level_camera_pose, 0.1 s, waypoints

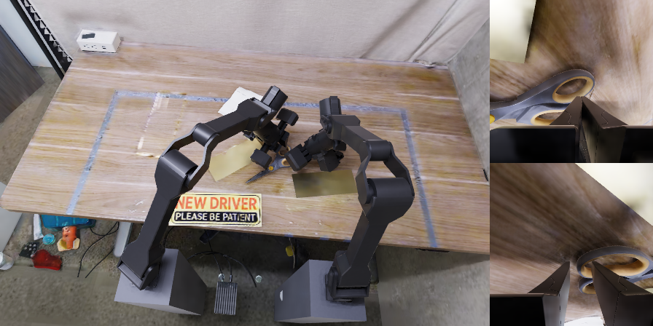R 195 819 482, -31 92 22, -77 -11 -63, 20. L 141 803 497, 52 85 8, 53 -39 75, 0. Camera 838, 2 88 48, 100 -2 0
R549705371469592522423489437020 L535701374552585508553461575000

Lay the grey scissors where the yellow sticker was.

R550700369469593521424489436021 L533699374552585508553461575000
